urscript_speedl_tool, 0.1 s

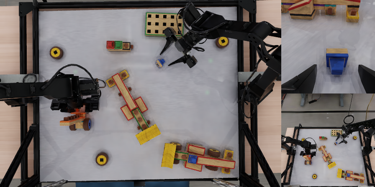R 104 826 147, -70 49 -52, -60 0 80, 52. L -250 838 -74, -1 85 -52, -100 -1 0, 51. Camera 858, 0 100 0, 100 0 0

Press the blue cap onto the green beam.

speedl(in_tool([0.002, 0.000, 0.091, 0.01, 0.00, 0.06]), a=5) # right
rq_move(91) # right
speedl(in_tool([0.000, 0.000, 0.000, 0.00, 0.00, 0.00]), a=5) # left
rq_move(221) # left
